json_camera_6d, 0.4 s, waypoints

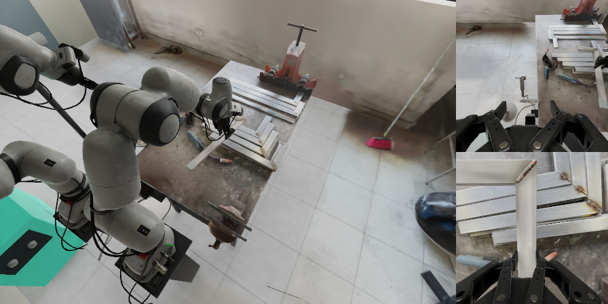R -24 -90 1095, 1 57 82, 75 54 -38, 39. L -549 -268 862, 25 13 96, 87 40 -28, 89. Camera 971, 0 -56 -83
{"right": {"position": [-0.024, -0.090, 1.095], "rotation": [0.656, -0.626, 0.421, 0.755, 0.536, -0.378], "gripper": 0.039}, "left": {"position": [-0.549, -0.268, 0.862], "rotation": [0.421, -0.907, 0.008, 0.871, 0.402, -0.282], "gripper": 0.089}}

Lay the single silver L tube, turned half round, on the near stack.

{"right": {"position": [0.033, -0.122, 1.140], "rotation": [0.935, -0.292, 0.202, 0.355, 0.770, -0.530], "gripper": 0.030}, "left": {"position": [-0.549, -0.268, 0.862], "rotation": [0.421, -0.907, 0.008, 0.871, 0.402, -0.282], "gripper": 0.089}}
